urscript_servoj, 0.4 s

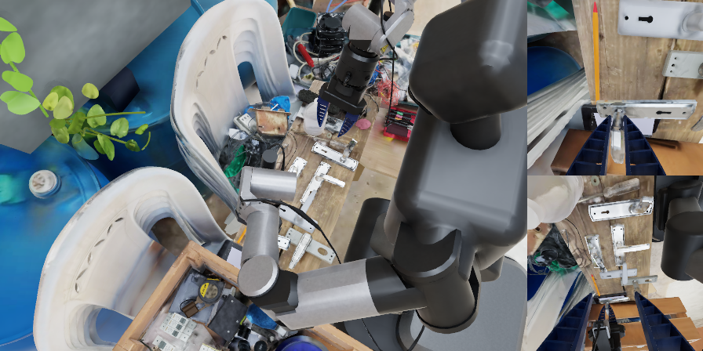R joints -47 -91 71 -134 101 -37 -114, 237 -176 212, 6 41 -91, -97 22 3, 53. L joints -61 37 -78 -92 56 79 110, 334 123 86, 4 13 -99, -100 6 -3, 15. Camera 196 433 1295, 14 -36 -92, -94 -35 0
servoj([-0.8123, -1.5926, 1.2315, -2.3365, 1.7580, -0.6493, -1.9811]) # right
rq_move(123) # right
servoj([-1.0698, 0.6445, -1.3664, -1.6045, 0.9711, 1.3820, 1.9252]) # left
rq_move(217) # left

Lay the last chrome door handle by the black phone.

rq_move(121) # right
servoj([-1.0633, 0.5797, -1.4083, -1.5243, 0.9413, 1.3688, 2.0043]) # left
rq_move(255) # left
